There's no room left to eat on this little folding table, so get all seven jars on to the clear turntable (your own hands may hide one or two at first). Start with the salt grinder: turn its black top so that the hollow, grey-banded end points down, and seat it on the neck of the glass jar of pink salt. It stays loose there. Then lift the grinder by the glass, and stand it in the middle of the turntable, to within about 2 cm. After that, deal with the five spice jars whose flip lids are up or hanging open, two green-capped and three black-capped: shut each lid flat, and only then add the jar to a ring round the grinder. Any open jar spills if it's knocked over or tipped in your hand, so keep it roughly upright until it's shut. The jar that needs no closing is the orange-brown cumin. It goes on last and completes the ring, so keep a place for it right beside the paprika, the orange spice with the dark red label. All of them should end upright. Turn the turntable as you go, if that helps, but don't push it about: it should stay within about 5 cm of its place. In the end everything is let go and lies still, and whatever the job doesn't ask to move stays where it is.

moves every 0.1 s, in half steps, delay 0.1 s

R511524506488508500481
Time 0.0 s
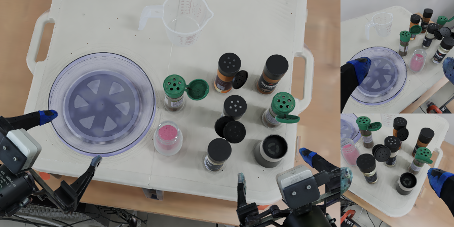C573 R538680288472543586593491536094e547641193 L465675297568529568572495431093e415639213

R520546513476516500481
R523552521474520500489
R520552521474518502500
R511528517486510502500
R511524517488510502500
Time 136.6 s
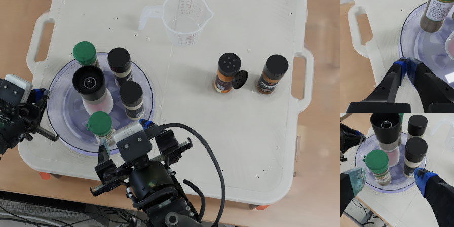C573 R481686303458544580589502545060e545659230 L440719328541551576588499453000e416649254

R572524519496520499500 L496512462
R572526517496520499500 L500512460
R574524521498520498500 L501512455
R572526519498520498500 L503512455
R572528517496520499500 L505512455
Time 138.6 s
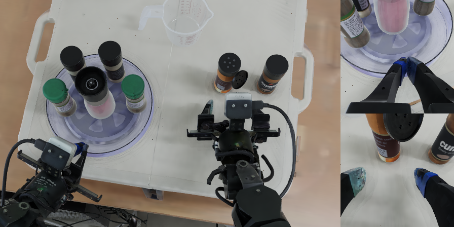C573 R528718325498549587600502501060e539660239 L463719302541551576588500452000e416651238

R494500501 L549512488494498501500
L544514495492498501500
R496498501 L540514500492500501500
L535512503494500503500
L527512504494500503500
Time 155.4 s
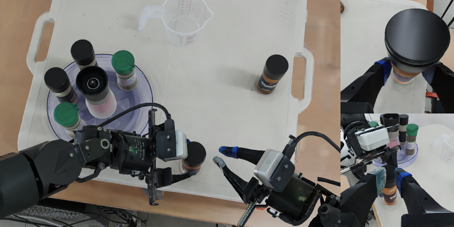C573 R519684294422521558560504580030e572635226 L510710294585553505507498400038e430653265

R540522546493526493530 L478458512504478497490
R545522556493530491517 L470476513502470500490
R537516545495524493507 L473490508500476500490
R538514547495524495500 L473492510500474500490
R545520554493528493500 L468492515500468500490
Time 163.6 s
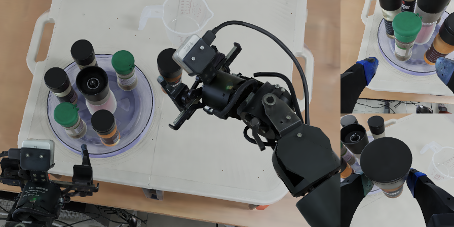C573 R497678325431550552560501580038e558645252 L452702299509551586600499491075e427648212

R427456483503472504490
R448466492503480504490
R456504491500484502490
R454536489500482500490
R457538486498482500490
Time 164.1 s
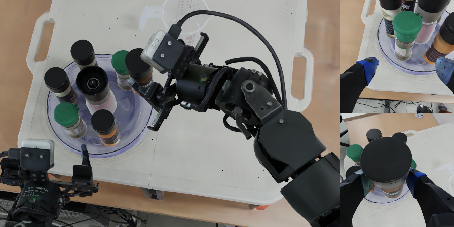C573 R483676322421549538544501590037e554646257 L452702299509551585600499491075e427648212

R477546494498492502490
R494560503
R500578498e481506507
R497558492e489500508
R497550494
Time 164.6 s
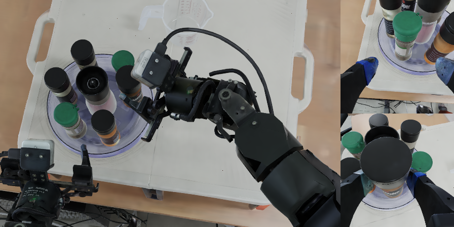C573 R481691320420550534540503591037e548648259 L452702299509551585600499491075e427648212

R497540505
R498546500
R500540498
R495532497
R495526495
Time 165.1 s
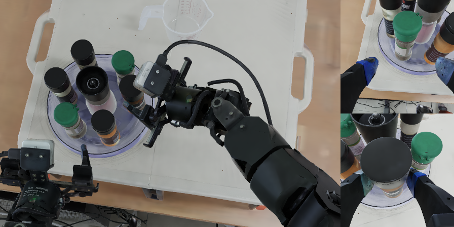C573 R481698322420549535541501591037e545649261 L452702299509551585600499491075e427648212

R495520495
R497518494
R495516495
R495512495
R495512495
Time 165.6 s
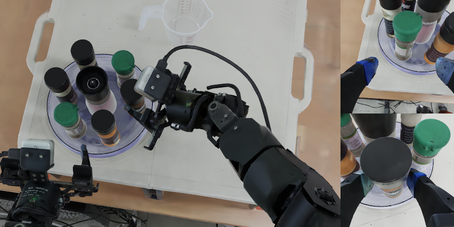C573 R481703322420549535541501591038e542649262 L452702299509551585600499491075e427648212

R495514495
R497514494
R495508495
R495502497
R495500497
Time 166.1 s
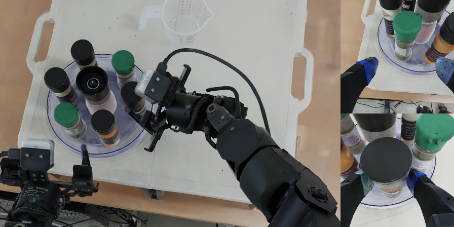C573 R481705322420549535541501591038e540650262 L452702299509551585600499491075e427648212

R497500496
R495500497
R497500496
hold
hold
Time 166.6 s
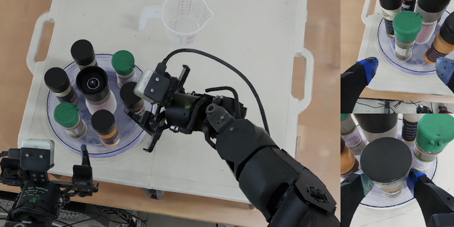C573 R480705322420548535541502591038e540650262 L452702299509551585600499491075e427648212

hold
hold
R500500500500500500516
R500500500500500500516
R500500500500500500514
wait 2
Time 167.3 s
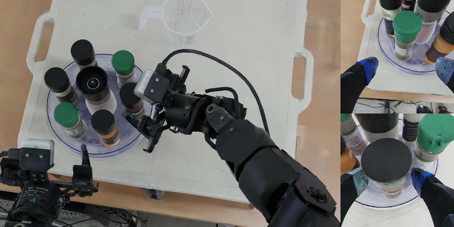C573 R480705322420548535541502591052e541650262 L452702299509551585600499491075e427648212

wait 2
R525488490
R549476478
R542482485
R542480485
R547468478
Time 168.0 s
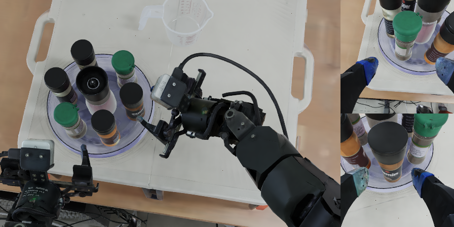C573 R487702318420549534540502592052e548649258 L452702299509551585600499491075e427648212

R543478487
R537486476502502500523
R528484461500500500523
R534484458500502500513
R523488478
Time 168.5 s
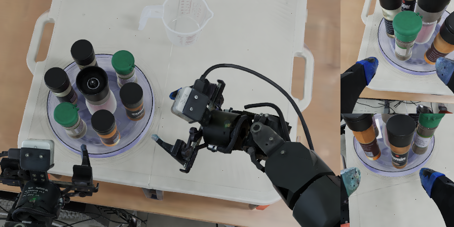C573 R496698311419549534539502592074e558646251 L452702299509551585600499491075e427648212

R518490483
R516488483
R520490483
R516490485
R513490490
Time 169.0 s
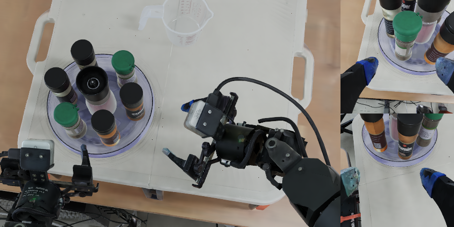C573 R501696304420549534540502592075e564643246 L452702299509551585600499491075e427648212

R511492492
R511492494
R511492494
R511492494
R508494499
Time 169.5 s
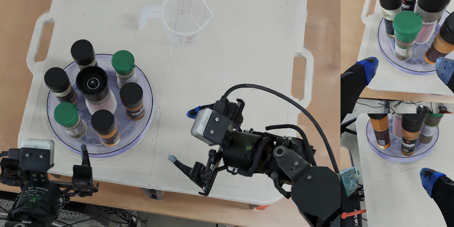C573 R503695302420549534540502592075e566642243 L452702299509551585600499491075e427648212

R504496501
R501496504
R501496506
R501496506
R501496506
R501498504
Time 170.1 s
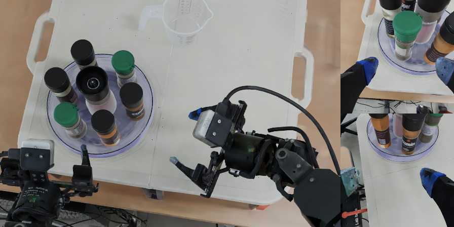C573 R503695301420549534540502592075e566641243 L452702299509551585600499491075e427648212

hold
hold
hold
hold
hold
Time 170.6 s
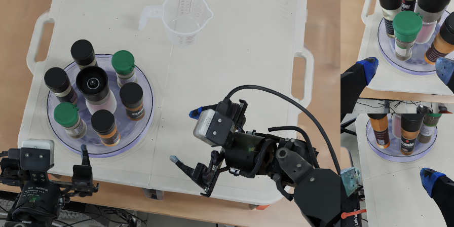C573 R503694302420549535540501591075e566641243 L452702299509551585600499491075e427648212

hold
hold
hold
hold
hold
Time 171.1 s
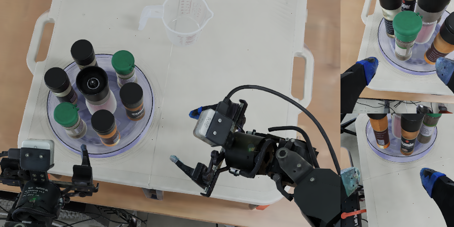C573 R503694302420549535540501591075e566641243 L452702299509551585600499491075e427648212

hold
hold
hold
hold
hold
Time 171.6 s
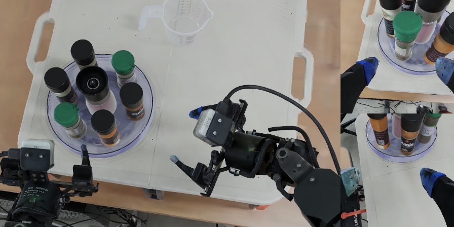C573 R503694302420549535540501591075e566641243 L452702299509551585600499491075e427648212

done
